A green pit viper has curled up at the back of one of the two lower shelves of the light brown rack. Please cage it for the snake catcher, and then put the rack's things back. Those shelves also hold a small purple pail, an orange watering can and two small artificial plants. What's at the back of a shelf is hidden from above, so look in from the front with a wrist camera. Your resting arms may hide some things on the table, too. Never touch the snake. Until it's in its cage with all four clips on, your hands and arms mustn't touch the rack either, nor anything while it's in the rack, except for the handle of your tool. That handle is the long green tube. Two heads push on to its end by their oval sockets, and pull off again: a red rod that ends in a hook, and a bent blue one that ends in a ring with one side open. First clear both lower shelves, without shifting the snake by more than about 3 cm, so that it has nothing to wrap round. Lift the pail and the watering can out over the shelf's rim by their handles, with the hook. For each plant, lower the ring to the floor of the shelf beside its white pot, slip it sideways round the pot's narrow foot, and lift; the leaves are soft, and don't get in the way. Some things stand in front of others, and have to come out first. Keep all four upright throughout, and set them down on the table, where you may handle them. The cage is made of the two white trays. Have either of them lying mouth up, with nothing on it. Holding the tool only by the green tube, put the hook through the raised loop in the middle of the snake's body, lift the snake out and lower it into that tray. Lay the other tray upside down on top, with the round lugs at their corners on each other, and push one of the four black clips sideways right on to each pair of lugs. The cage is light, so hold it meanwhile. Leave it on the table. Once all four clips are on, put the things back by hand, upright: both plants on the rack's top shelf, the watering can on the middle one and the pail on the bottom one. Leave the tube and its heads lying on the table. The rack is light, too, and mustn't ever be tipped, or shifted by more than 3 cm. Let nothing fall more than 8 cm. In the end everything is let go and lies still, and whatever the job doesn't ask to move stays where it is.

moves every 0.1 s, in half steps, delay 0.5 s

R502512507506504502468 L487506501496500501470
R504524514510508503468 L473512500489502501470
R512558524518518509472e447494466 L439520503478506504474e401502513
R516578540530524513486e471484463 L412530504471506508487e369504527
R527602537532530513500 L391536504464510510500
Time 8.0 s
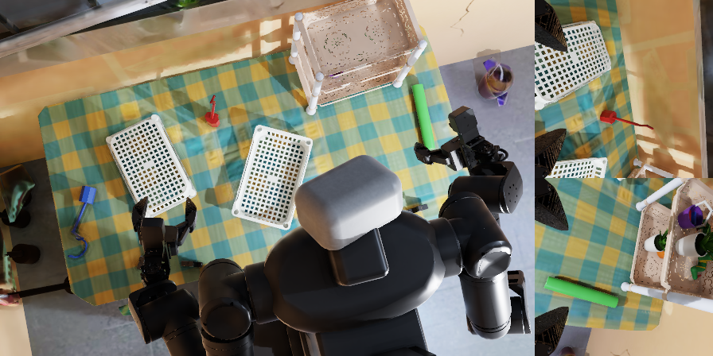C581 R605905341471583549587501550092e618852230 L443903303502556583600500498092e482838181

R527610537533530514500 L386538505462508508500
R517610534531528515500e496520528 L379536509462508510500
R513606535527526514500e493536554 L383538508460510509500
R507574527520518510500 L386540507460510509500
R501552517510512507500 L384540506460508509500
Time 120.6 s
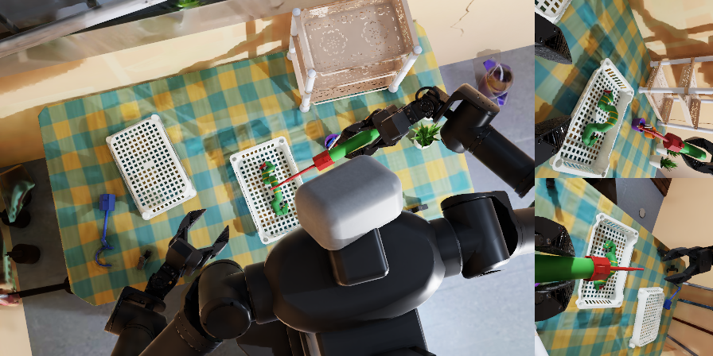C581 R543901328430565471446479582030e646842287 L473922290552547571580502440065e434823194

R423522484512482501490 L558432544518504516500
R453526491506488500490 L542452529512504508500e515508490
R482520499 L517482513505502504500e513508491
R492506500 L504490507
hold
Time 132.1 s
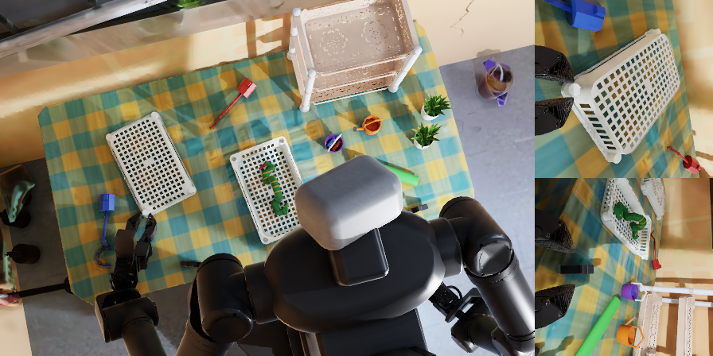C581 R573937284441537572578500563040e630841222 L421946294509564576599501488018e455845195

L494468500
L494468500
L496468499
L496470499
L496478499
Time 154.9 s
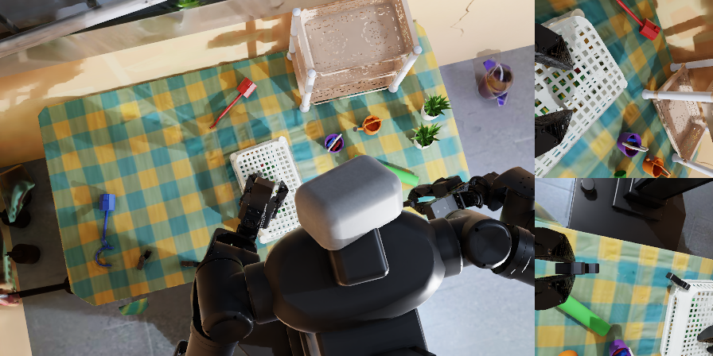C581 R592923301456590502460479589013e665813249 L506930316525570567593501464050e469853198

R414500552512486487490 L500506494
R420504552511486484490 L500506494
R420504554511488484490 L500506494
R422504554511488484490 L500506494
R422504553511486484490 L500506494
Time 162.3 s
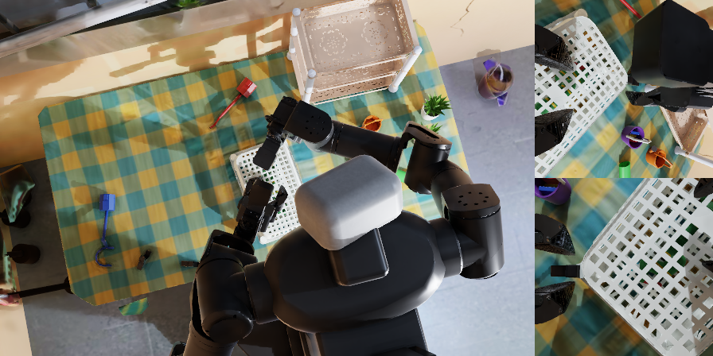C581 R517942348505600506413501549035e590853310 L503922310532572562589499454042e459844195

R478400454473518528515 L389516416498556506500
R471412427465522536511 L390518418500554506500
R472424417460524536500e554508480 L392520419500554506500
R470464408457526540500e554516466 L394526419498554506500
R470498410459526540500 L397532424498554506500
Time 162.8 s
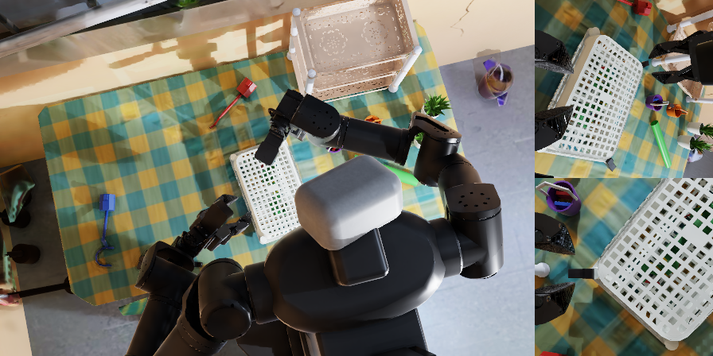C581 R517927346500600500414500552038e596852312 L483918292555572542561500421041e437826194

R477542406456526535500 L411546435501548504500
R476562410459524534500 L421560442501542502500
R491572445471518521500 L449550460499528502500
R500570477485512508500 L471536485500516500500
R498546501497506503500 L492514500502508499500
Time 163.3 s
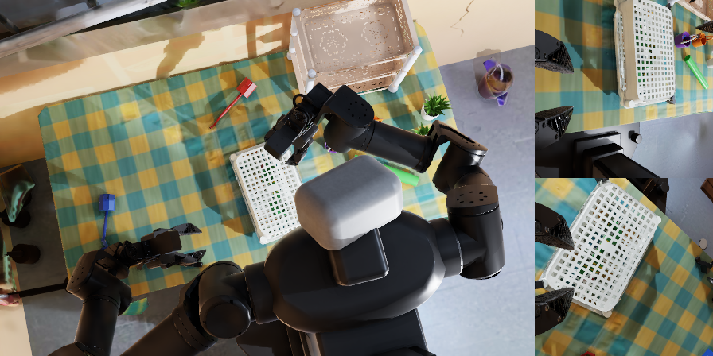C581 R509914322464587467428496569049e607856304 L458924270567574510515500401041e424819204

R500530506 L500504506
R499514510 L506496508
R501512511 L507496506
R503510511 L507496506
R503510511 L505496506
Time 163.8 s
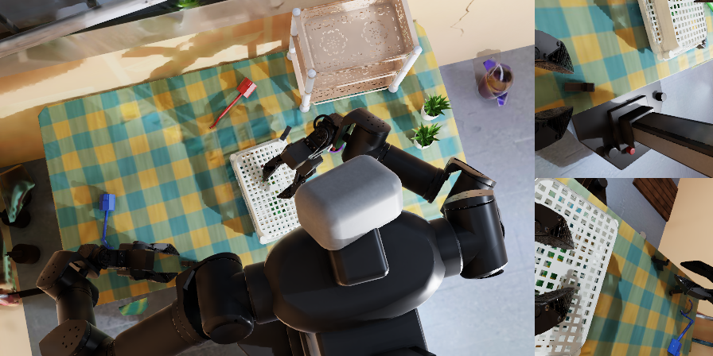C581 R505929307445570455437501578049e611861291 L445935259566575494493499400041e423827214

R505510510 L505496506
R505510510 L505496506
R505510510 L505496506
R505510510 L505496506
R505510510 L505496506
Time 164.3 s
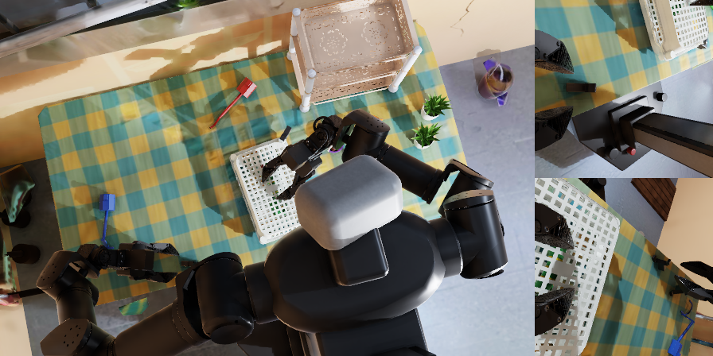C581 R504930307444569454437500577050e610862291 L445935260566575495493499400041e423828215

R505510510 L503498503
R505510510
R505510510
R505510510
R505510510
R505510510
R505510510 L503506503
R505510510 L506510502
R505510510 L513526498
R505510510 L518538497
R505510510 L523542498
R505510510 L523542500
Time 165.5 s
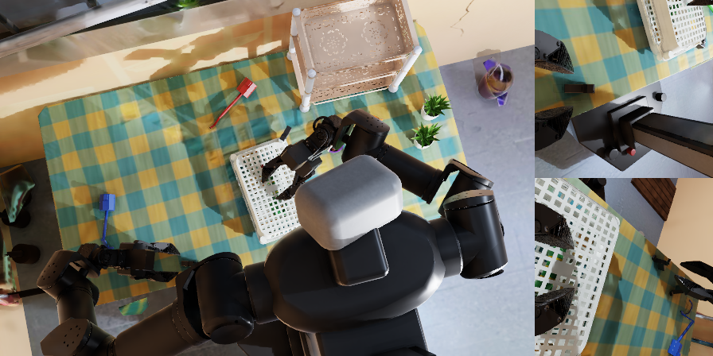C581 R504930307444569454437500577050e610862291 L446935260566575495492500400041e424830215

R505510510 L516530501
R505510510 L512520501
R505510510 L504510499500498500460
R505510510 L502502499498498499460
R505510510 L499500498498500499469
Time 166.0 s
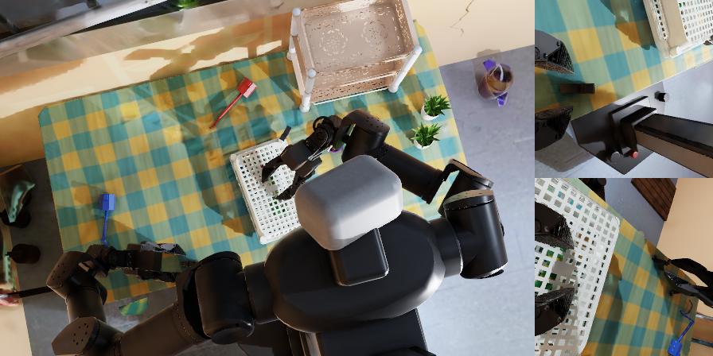C581 R504930307444569454437500577050e610862291 L450944260566575495492500400041e427835217

R505510510 L501500498500500500488
R505510510 L501500498500500500488
R505510510 L501500498500500500488
R505510510 L499488498
R505510510 L499474498
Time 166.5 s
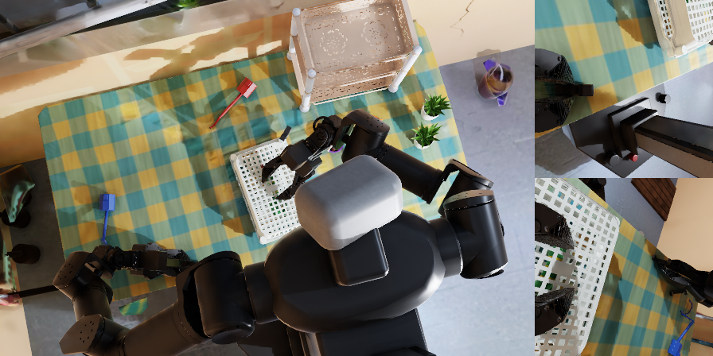C581 R504930307444569454437500577050e610862291 L451946260566575495493500400013e429838217

R505510510 L502454515501502504490
R505510510 L506442529502504509490
R505510510 L519452572505512520490
R505510510 L526474603506518529490
R505510510 L538478628512520531490e505526524
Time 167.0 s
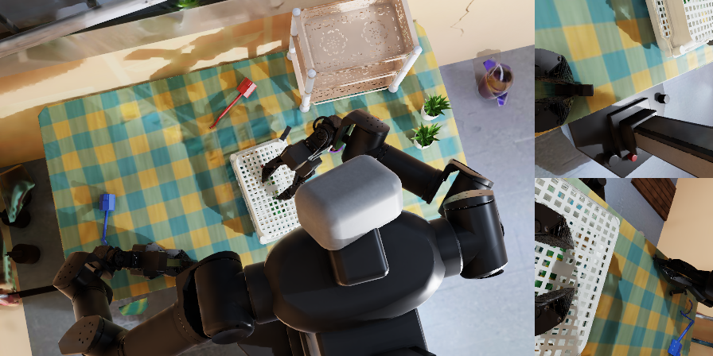C581 R504930307444569454437500577050e610862291 L451943260566575496493500400013e427834216

R505510510 L538482636513520533490e517550536
R505510510 L545480640514518531490
R505510510 L544480642512518531490
R505510510 L543482639512518531490
R505510510 L545484640512518531490
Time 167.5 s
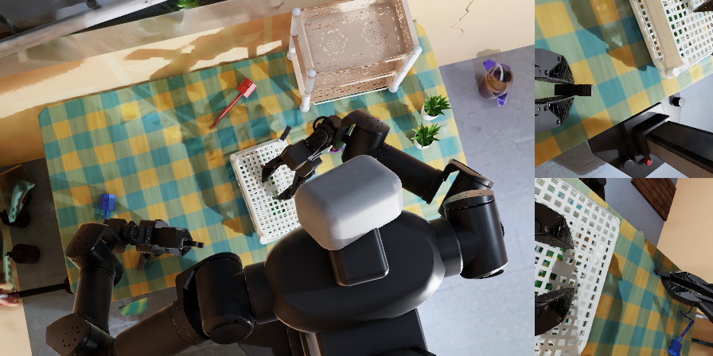C581 R504930307444569454437500577050e610862291 L454936279548587493483501401013e424830218

R505510510 L543484639511518532490
R505510510 L543486639510518532490
R505510510 L536504606508514523490
R505510510 L528520577506510516490
R505510510 L511530532501506511490
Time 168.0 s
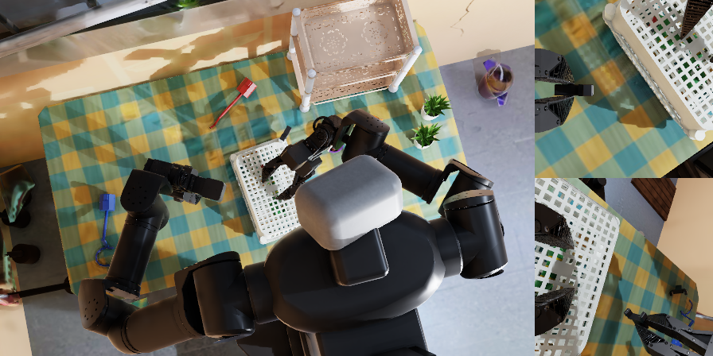C581 R504930307444569454437500577050e610862291 L461933313517598496467502406013e432844234

R505510510 L507526510
R505510510 L499518498
R505510510 L501506498
R505510510
R505510510
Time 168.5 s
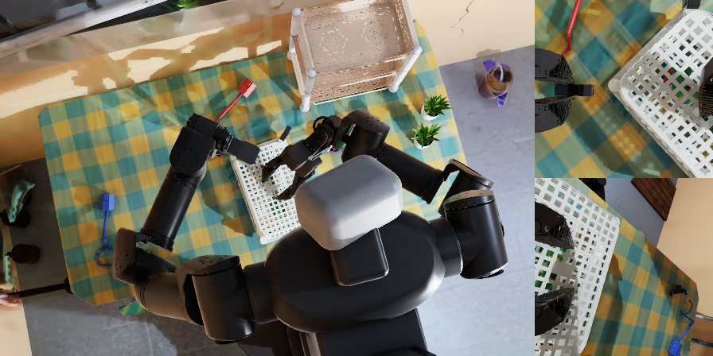C581 R504930307444569454437500577050e610862291 L468935337497600502457500410013e442853254

R505510510
R505510510
R505510510
R505510510
R505510510
R505510510
R505510510
R505510510
R505510510
R505510510 L502500499
R505510510 L507500498
R505510510 L514502494501500498490
R505510510 L522504488
R505510510 L518510489499498498490
R505510510 L515514492
R505510510 L506516493494500492490
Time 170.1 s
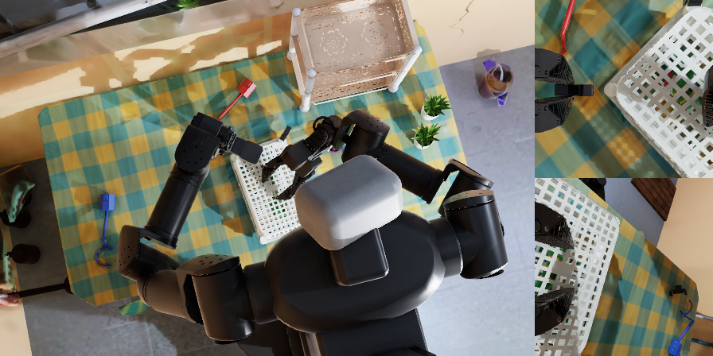C581 R504930307444569454437500577050e610862291 L469936336496600502457500410013e444854255

R505510510 L506518493492500485490
R505510510 L498512499492498479490
R505510510 L498512499489498474490
R505508510 L497510497486498475490
R505508510 L497510497488498478490
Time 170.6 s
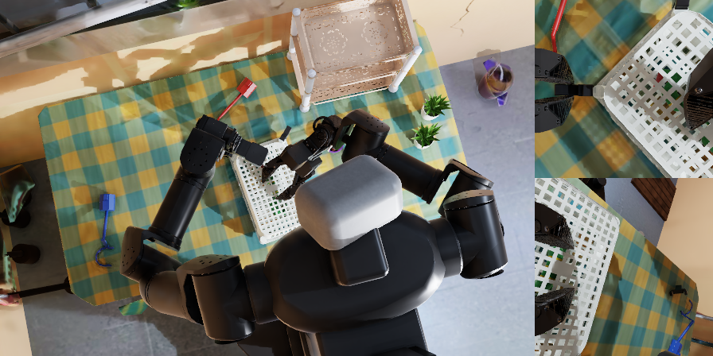C581 R504930307444569454437500577050e610862291 L473939334500600500457500410013e445854255

R505510510 L501506496492498483490
R505510510 L504504495495498490490
R505508510 L506502495495500494490
R505508510 L506502495
R505510510 L505502497
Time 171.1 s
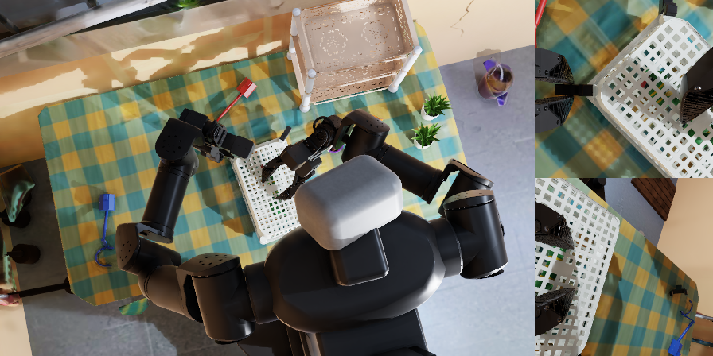C581 R504930307444569454437500577050e610862291 L474941334521597490457500410014e444853259

R505510510 L505502497
R505508510 L505502497
R505508510 L505502497
R505510510 L505502497
R505510510 L503502497
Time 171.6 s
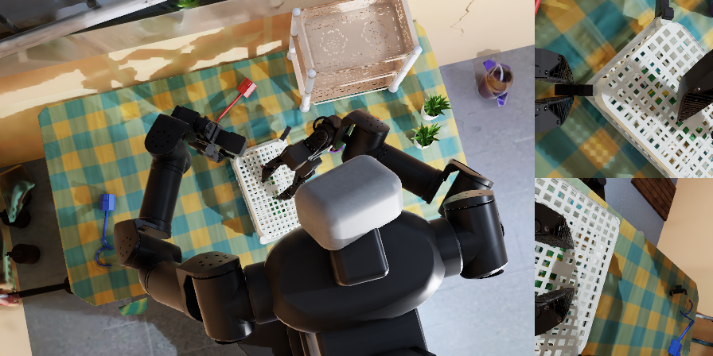C581 R504930307444569454437500577050e610862291 L474941334526596488457500410014e444852262

R505508510 L503502497
R505508510 L503502497
R505510510 L503502497
R505510510 L503502497
R505508510 L503502497
R505508510 L503502497
R505510510 L503502497
R505510510 L503502497499500498523
R505508510 L503500497499500498523
R505508510 L501500498500500500520
R505510510 L496500501500500500508
R505510510 L491488504
R505510510 L488474507
R505510510 L477446506502498501500
R505510510 L468428501502496499500
R505510510 L450440471504492487505
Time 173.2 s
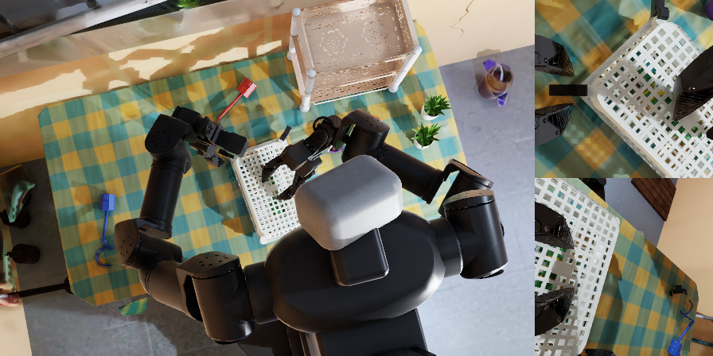C581 R504930307444569454437500577050e610862291 L476941332528595486457500410035e444852261

R505510510 L438460440503488476505
R505510510 L417478414500484473500
R505510510 L419482406501482469500e441452416
R505510510 L414490400498480470500e449450423
R505510510 L413494398498478472500
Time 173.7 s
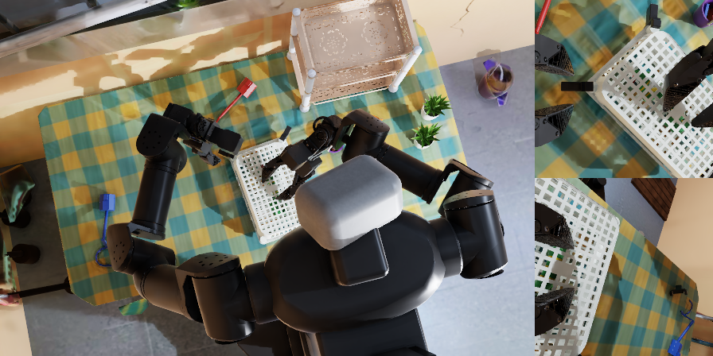C581 R504930307444569454437500577050e610862291 L471928329537592488459505409037e437848254

R505510510 L418500403498470477500
R505510510 L421504406496464478500
R505510510 L427508408495460480500
R505510510 L428514411496454484500
R505510510 L430518411496450486500
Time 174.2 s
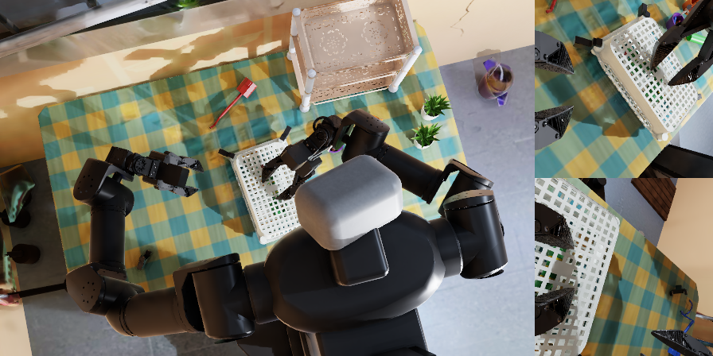C581 R504930307444569454437500577050e610862291 L457924308562578496475515404040e427840237

R505510510 L432522412493446488500
R505510510 L435526415493440490500
R505510510 L441528414492438491500
R505510510 L443528415490438491500
R505510510 L443528417490436491500
